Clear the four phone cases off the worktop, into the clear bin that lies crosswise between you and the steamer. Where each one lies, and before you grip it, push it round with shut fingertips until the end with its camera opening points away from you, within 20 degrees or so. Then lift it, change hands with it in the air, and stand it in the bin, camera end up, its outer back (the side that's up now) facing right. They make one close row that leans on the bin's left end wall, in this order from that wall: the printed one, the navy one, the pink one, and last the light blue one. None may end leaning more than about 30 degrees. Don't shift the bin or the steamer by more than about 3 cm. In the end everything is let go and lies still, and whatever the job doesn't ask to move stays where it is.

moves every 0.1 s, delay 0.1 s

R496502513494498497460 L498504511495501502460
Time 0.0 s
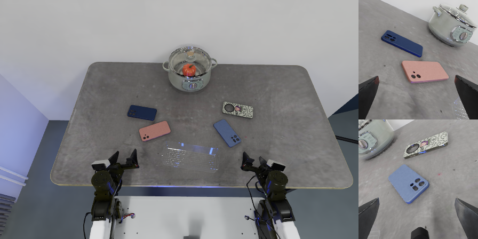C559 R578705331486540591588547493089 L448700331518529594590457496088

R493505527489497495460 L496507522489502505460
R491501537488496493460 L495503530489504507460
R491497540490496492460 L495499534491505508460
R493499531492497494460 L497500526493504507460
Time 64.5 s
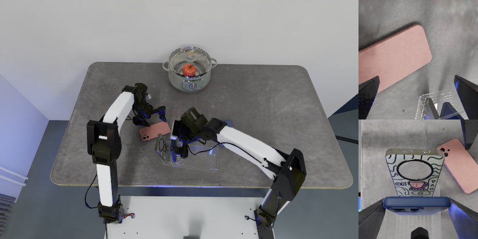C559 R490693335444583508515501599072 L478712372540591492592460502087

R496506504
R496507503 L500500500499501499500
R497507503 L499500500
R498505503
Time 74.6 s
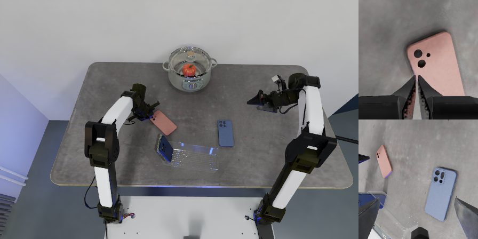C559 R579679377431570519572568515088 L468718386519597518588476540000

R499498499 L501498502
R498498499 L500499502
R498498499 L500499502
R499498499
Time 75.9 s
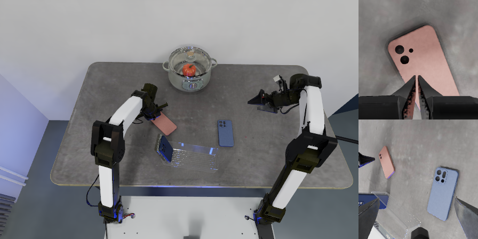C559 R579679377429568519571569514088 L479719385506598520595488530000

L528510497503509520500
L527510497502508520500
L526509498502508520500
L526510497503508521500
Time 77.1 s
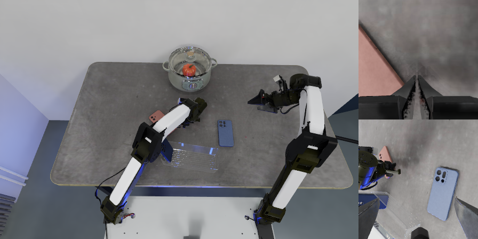C559 R579679377429568519571569515088 L503732383465589530593536505000

L491503492498499503500
L483500484492498506500
L477499476486496508500
L472500473481496505500
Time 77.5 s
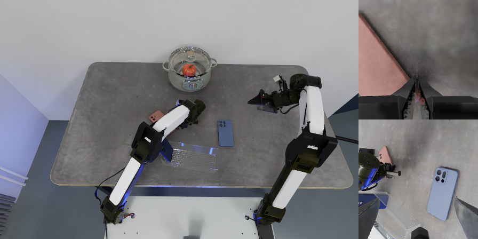C559 R579679377429568519571569515088 L500731378460589523592540504000

L469504472479496501500
L469504476479497497500
L473500480482498494500
L475498484489499494500
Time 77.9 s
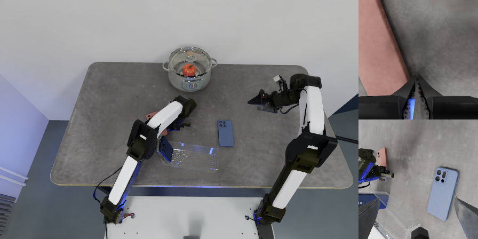C559 R579679377429568519571569515088 L489732371463593499593537501000

L474499485493500496500
L476500489499501498500
L478500492503502500500
L487487497503502501500
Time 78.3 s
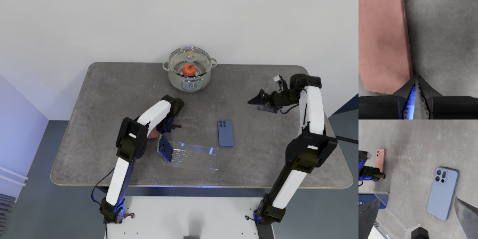C559 R579679377429568519571569515088 L479732366467594495594533500000

L494475501
L491478504504502497500
L486487505508502494500
L482492510512502490500
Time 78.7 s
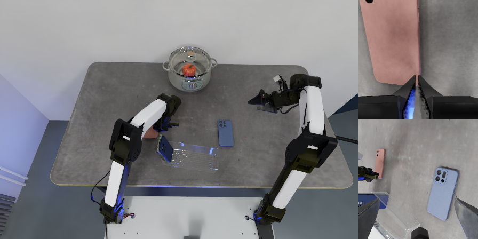C559 R579679377429568519571569515088 L477725367470595502595530500000

L484493514514503488500
L491495511510503492500
L493496510509503493500
L493497507508503492500
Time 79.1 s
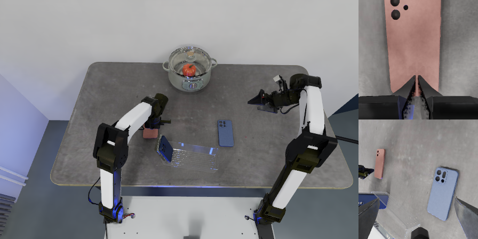C559 R579679377429568519571569515088 L472723370481597515598518501000

L491494508509502492500
L494495508507502494500
L496497506506502496500
L496498505505502496500
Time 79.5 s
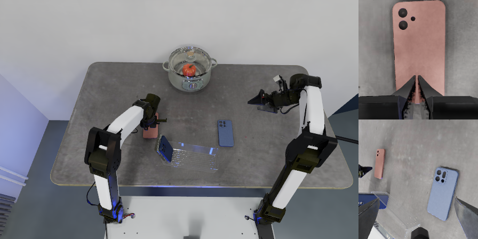C559 R579679377429568519571569515088 L468721373490596524599510502000

L495497505505502495500
L495496505505502495500
L495496505506502495500
L497497503504501497500
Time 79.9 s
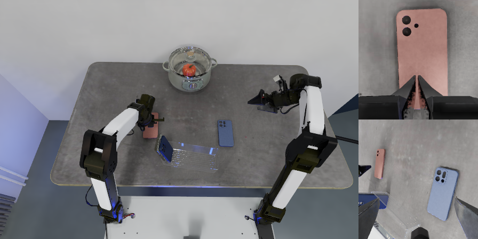C559 R579679377429568519571569515088 L466720374496595530600504502000

L500498502
hold
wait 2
L502502501500501500540
L504505501500500500540
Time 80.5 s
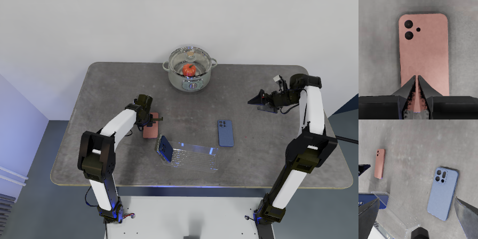C559 R579679377429568519571569515088 L466719375497595532600503501010

L506509502500499500540
L506513503500498500540
L505514503500498501540
L504512503500498501529
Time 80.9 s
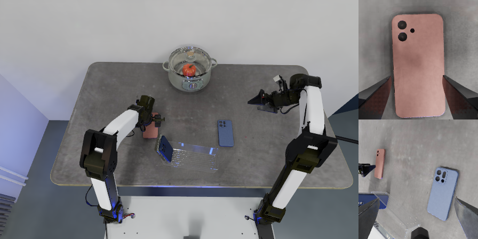C559 R579679377429568519571569515088 L468722376497595532600502502075

L502513504500498501513
L500513504
L498512504
L498508502
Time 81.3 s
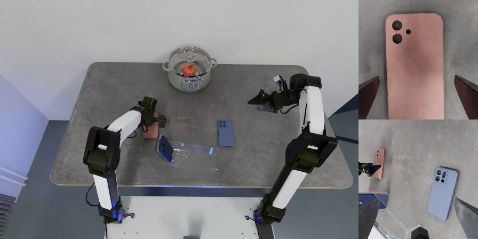C559 R579679377429568519571569515088 L469726378497595532600502503087

L498508502
L498509502
L498511502
L498510502
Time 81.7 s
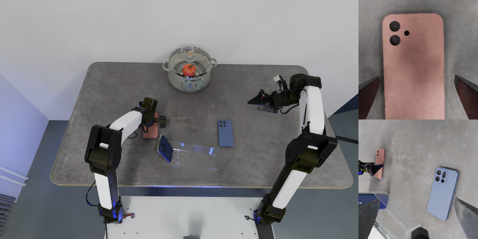C559 R579679377429568519571569515088 L469729378497595532600502503087

L498508502
L498505501
L498504500
L498503500
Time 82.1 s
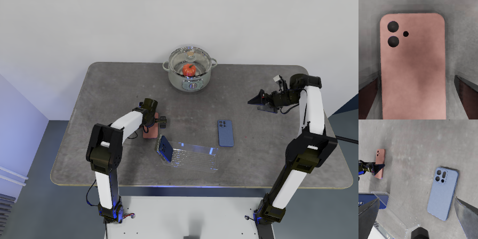C559 R579679377429568519571569515088 L469730379497595532600502503087

L498503500
L498503499
L498503499
L498502500
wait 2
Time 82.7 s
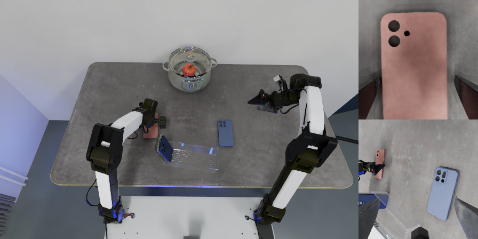C559 R579679377429568519571569515088 L469731379496595532600503503087

hold
hold
R494499501 L500501499500500500460
R489497501 L500501499500500500460
R485495502 L501500499500500499460
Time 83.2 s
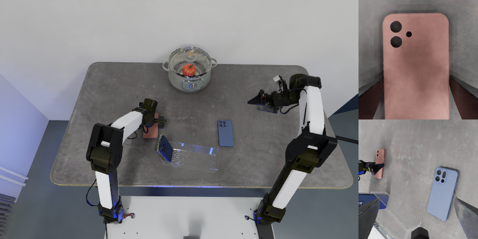C559 R577679377429568518570570514088 L468731379495594532600504504074

R485493502 L501500499500500499460
R485494503 L503486500501501500460
R486495503 L505470501
R490496502 L504471502502501501490
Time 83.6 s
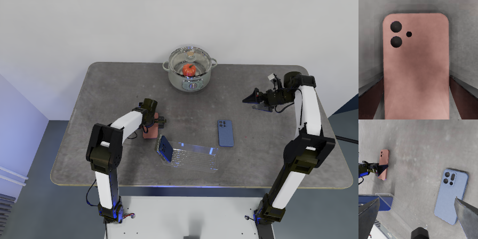C559 R571677378429568518570570515088 L469727379496595532600504503074

R490496502 L511472506508502505490
R487495503 L518474508511502509490
R489496502 L517475509511502508490
R488496503 L517474512514502508490
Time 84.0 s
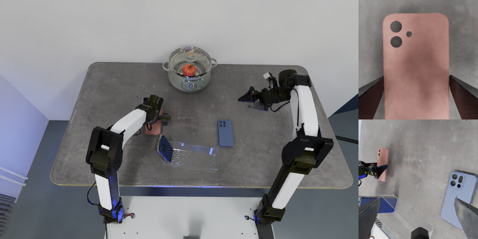C559 R566676379428567518569570515088 L476719380491591541599510499074

R486495503 L519474513516502510490
R482494504 L526469516519503512490
R482493504 L528467516519504512490
R483493504 L525469515519504513490
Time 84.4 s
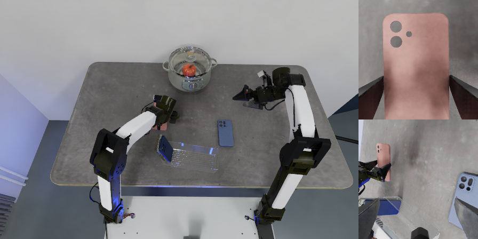C559 R560674379428567518570570515088 L485711384482579558597524498074

R483493504 L525472513519504513490
R482493504 L526473510519503513490
R482493505 L527472508519503512490
R482493505 L528473504519503512490
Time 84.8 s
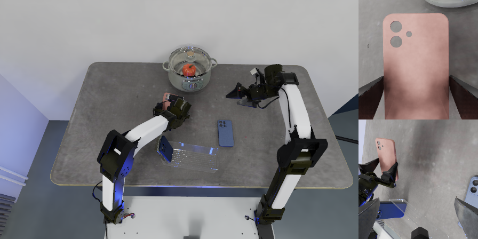C559 R552672380428568518570570515088 L495705387475561575592540498074

R483494505 L529474502519503512490
R483495505 L530475498519503512490
R483495505 L530477495519504512490
R483496505 L530478491519503512490
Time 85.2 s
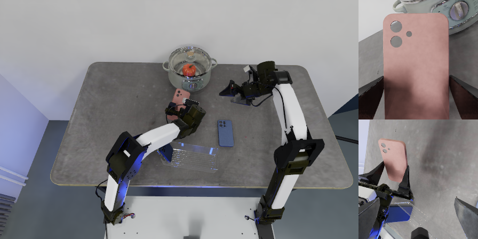C559 R545669381428568518570570515088 L507699386473539588585553502074

R484496505 L530478489518503512490
R491498505 L518484493512501508490
R493498505 L514485494511501506490
R493498505 L514486493511501506490
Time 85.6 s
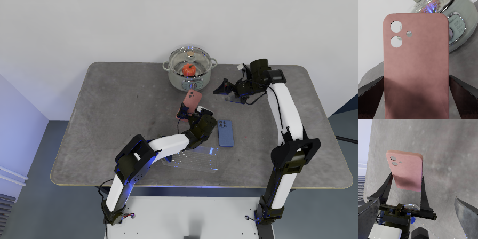C559 R541668382429568518570570515088 L516694383474521594578562508074

R492498504 L517487492511501506490
R495499503 L514489493508501504490
R496500504 L509490495507500504490
R496499504 L507491496506500503490
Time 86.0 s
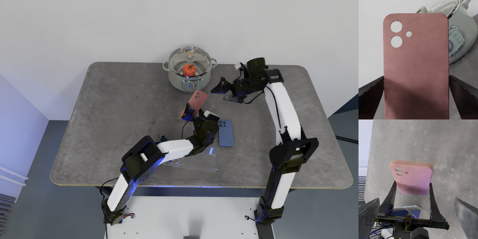C559 R538667382429568518570570514088 L521692380475509596574566513074

R496499504 L508493495505501503490
R497499504 L507493496504500502490
R497500504 L506494496504500502490
R496500503 L506494496504500502490
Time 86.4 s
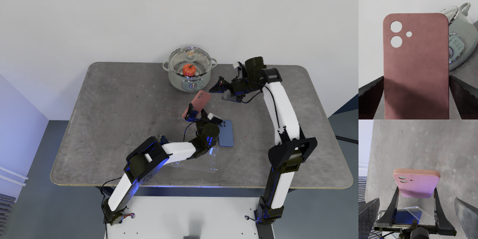C559 R536666383429568518570570514088 L524691379476503597571569515074

R497500503 L507493496504500501490
R498500504 L505494497503500501490
R500500504 L502495499
R500501503 L500497500
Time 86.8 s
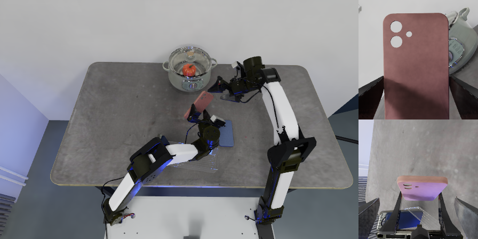C559 R535666383429568518570570514088 L525690378477500597570570516074

R501500503 L500498500
R501500503 L500498500
R500500502 L500498500
L500498500
